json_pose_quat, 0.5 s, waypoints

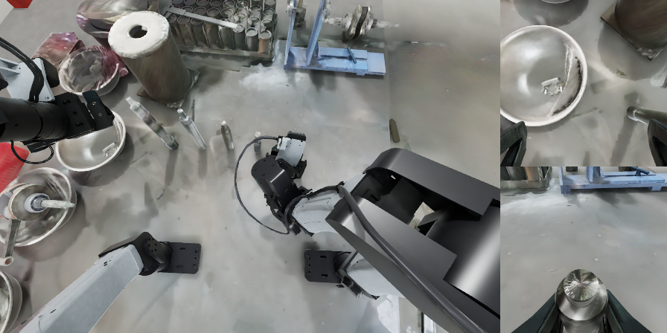R 309 -87 43, 92 -16 -35, -17 -99 2, 33. L 271 358 200, 48 23 -85, 42 -91 -1, 97. Camera 77 -5 540, 31 4 -95, 5 -100 -2
{"right": {"position": [0.309, -0.087, 0.043], "rotation": [0.055, 0.819, -0.065, 0.567], "gripper": 0.033}, "left": {"position": [0.271, 0.358, 0.200], "rotation": [0.065, -0.938, -0.208, -0.271], "gripper": 0.097}}

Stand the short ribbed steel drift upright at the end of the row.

{"right": {"position": [0.305, -0.091, 0.033], "rotation": [0.047, 0.818, -0.070, 0.570], "gripper": 0.060}, "left": {"rotation": [0.064, -0.938, -0.208, -0.271], "gripper": 0.098}}
